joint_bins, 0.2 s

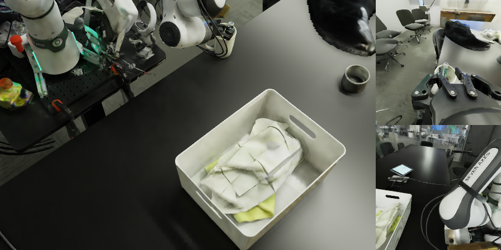R joints 61 24 -13 -134 110 128 26, 279 503 145, -20 82 -53, 97 24 1, 46. Camera 1005 -240 1101, -43 34 -84, 63 78 0

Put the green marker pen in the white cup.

125 108 123 117 111 128 138 250
